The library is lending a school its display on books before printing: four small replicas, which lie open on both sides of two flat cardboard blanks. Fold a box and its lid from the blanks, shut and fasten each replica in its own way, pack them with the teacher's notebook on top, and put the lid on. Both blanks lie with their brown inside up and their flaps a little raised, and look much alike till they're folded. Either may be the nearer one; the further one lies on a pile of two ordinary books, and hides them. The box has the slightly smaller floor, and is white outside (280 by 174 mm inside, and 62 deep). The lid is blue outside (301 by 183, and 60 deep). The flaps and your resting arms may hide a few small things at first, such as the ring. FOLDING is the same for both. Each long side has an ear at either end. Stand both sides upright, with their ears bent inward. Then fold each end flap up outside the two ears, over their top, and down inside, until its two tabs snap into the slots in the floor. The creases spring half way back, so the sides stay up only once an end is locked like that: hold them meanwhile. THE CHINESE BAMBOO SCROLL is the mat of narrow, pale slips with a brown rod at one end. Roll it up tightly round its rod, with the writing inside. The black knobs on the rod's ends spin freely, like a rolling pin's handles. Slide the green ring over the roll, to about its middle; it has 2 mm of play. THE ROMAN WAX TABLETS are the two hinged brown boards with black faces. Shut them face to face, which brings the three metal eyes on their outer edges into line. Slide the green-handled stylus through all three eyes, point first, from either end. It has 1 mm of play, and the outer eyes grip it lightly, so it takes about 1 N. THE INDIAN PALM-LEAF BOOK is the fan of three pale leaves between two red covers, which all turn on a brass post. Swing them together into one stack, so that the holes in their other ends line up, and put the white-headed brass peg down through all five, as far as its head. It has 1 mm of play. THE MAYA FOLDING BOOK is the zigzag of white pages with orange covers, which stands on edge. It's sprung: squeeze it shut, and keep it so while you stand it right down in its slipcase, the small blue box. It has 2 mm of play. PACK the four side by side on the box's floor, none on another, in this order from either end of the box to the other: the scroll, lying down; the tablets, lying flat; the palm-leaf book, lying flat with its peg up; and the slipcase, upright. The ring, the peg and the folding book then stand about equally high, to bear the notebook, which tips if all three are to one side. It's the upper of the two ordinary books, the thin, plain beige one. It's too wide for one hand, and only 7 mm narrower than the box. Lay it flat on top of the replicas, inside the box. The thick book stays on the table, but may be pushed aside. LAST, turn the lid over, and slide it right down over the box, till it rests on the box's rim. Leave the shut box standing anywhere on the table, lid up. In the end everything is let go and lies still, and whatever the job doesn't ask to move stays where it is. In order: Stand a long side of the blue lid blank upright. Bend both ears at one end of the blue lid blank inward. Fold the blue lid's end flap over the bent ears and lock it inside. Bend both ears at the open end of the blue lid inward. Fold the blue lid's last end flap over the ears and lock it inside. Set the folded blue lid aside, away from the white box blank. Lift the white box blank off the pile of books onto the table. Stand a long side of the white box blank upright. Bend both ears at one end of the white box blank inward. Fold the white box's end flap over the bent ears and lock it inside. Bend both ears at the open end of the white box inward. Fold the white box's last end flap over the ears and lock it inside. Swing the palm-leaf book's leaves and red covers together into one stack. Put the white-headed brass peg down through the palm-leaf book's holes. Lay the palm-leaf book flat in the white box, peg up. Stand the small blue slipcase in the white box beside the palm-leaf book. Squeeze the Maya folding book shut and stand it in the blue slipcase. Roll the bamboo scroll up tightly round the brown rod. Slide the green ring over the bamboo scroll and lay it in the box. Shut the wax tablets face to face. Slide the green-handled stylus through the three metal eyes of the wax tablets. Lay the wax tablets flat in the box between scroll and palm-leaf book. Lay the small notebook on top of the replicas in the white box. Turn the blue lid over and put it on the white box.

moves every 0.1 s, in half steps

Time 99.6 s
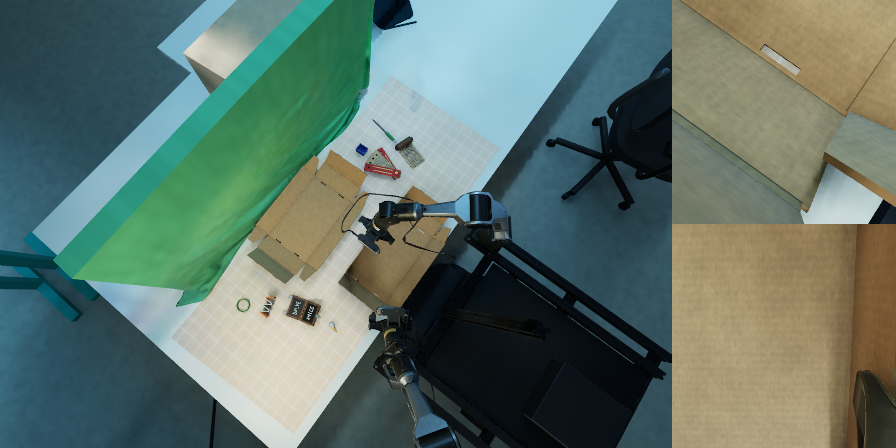C578 R534795301489598482421502561003 L548800234503589546600498499092

R515518499499502494499 L481458553496482507482
R513518499499502494499 L478454558493486513474
R515516497499502494499 L476456558492490517483
R515518495498500493499 L476456556495492528489
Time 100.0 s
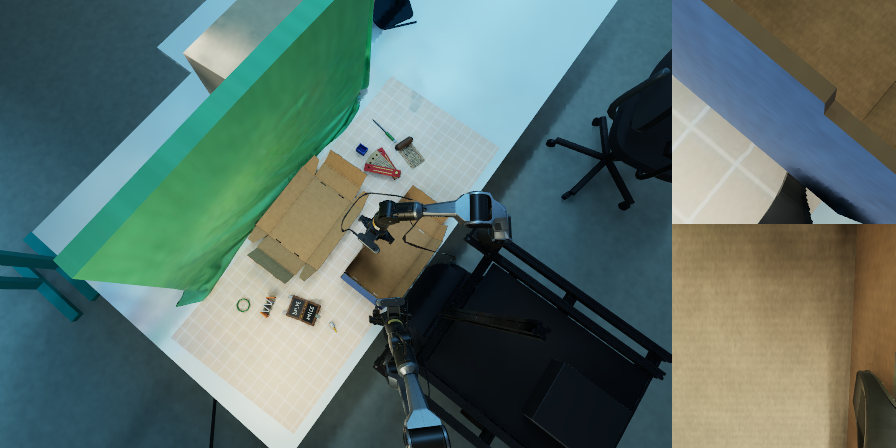C578 R533795302488598483421501562003 L546797238495594535600504505063

R515516495498500493499 L479458553499496537500
R516516494498498491499 L482458549501502546500
R516516494498498491499 L485458544503504548500
R516516492498498491499 L492460541501508548508
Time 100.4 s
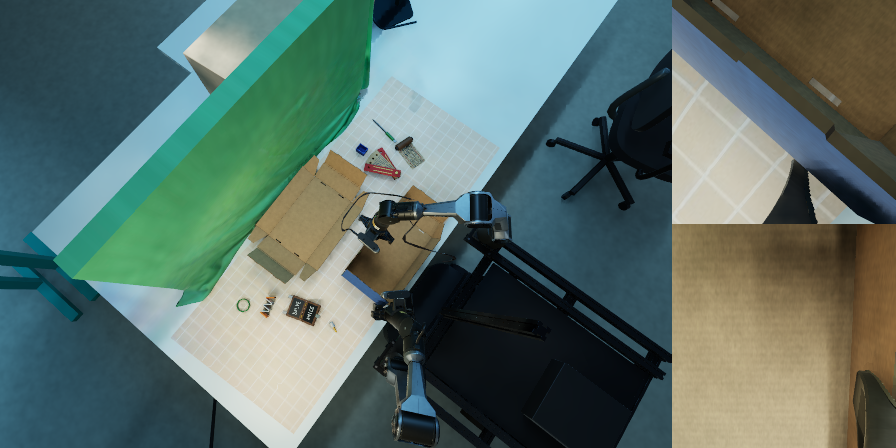C578 R533795302488598483422501562003 L542794240472592527596529502063

R516516492498498491499 L497462538499514545508
R516516494498498491499 L499464539498518543509
R516516492498498491499 L503466538497522538505
R516516492498498491499 L508470543497532530500
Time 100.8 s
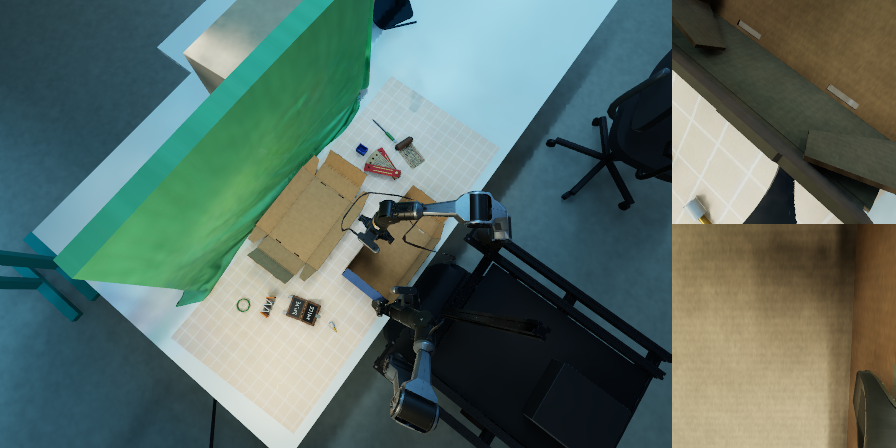C578 R533795302488598483422501562003 L542792241454586522587549490073

R516516492498498491499 L510474546496540524500
R516516492498498491499 L514478546496548518500
R518516492498498491499 L517482547493552513500
R518516492498498491499 L519486548490554508500
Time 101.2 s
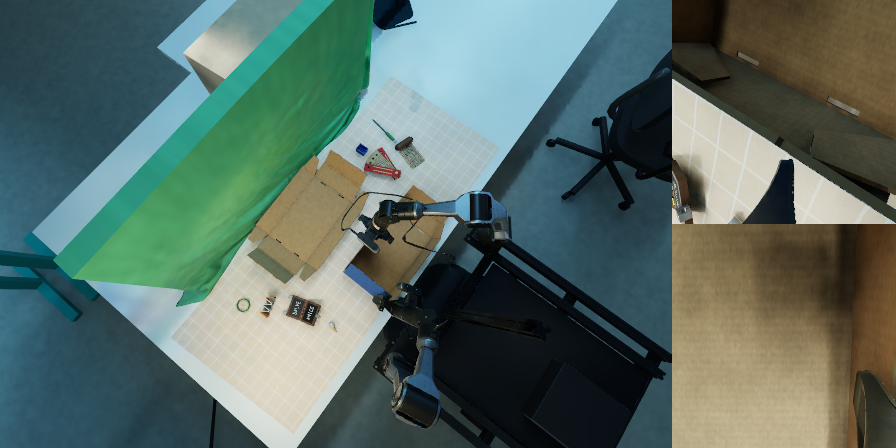C578 R533795302487598483422501562003 L542791244451583525577555468073

R518516492498498491499 L522490546486554505500
R518516492498498491499 L523496541482552496500
R518516492498498491499 L527502533480546487500
R519516490498498491499 L526506527479546485507
